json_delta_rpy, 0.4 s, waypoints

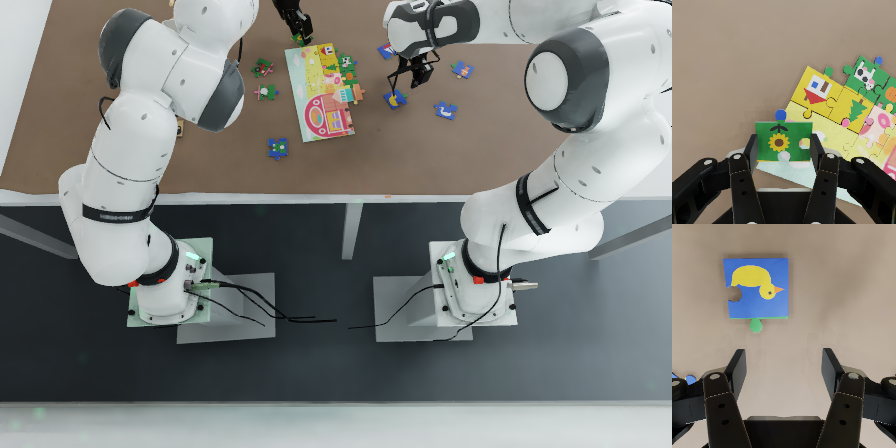R 489 -240 41, -1 -2 -100, 89 46 -2, 61. L 623 59 47, -5 -23 -97, -77 -61 18, 55. Camera -250 -27 913, 33 -1 -94, 0 -100 1

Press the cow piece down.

{"right": {"position": {"x": -23.7, "y": -33.9, "z": 7.2}, "rotation": {"roll": 0.6, "pitch": -0.7, "yaw": 3.3}, "grip": 0.69}, "left": {"position": {"x": 0.1, "y": -46.8, "z": -2.4}, "rotation": {"roll": -5.5, "pitch": 1.6, "yaw": -17.2}, "grip": 0.52}}
